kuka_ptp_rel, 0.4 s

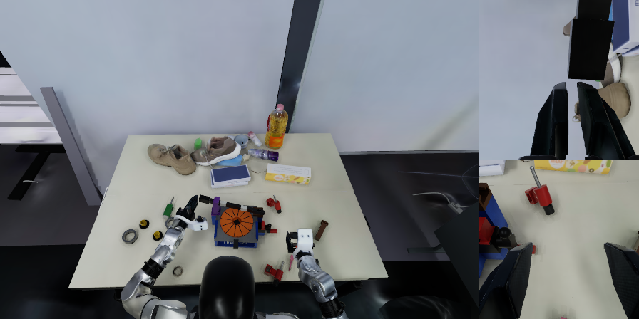R joints -6 -61 -17 -35 86 48 -30, 317 -225 129, 89 9 -44, 10 -99 0, 56. L joints -32 51 -20 -11 39 13 -9, 408 157 173, 95 -31 1, 1 1 -100, 9. Camera -84 -17 987, 66 2 -75, 7 -100 3

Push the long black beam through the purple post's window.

R: GRIP(56.7)
L: PTP_REL {A1 0.47, A2 0.28, A3 0.38, A4 0.05, A5 -0.25, A6 -0.86, A7 0.26}
L: GRIP(8.2)
